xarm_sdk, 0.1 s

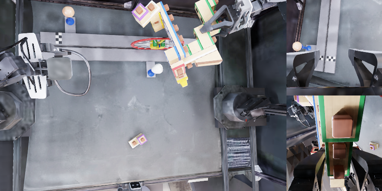R 203 -115 374, -32 84 -44, -2 -47 -88, 31. L 131 270 248, 30 -50 -81, -95 -12 -28, 50. Camera -4 197 870, 7 -27 -96, -2 -96 27
right.set_servo_cartesian([202.8, -115.0, 374.1, -116.3, 9.5, 16.1])
right.set_gripper_position(410)
left.set_servo_cartesian([130.9, 270.1, 248.2, -160.7, -30.8, -93.1])
left.set_gripper_position(660)

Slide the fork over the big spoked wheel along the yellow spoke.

right.set_servo_cartesian([212.5, -125.5, 387.0, -111.1, 19.2, 10.3])
right.set_gripper_position(0)
left.set_servo_cartesian([130.8, 270.3, 248.3, -160.7, -30.8, -93.3])
left.set_gripper_position(672)
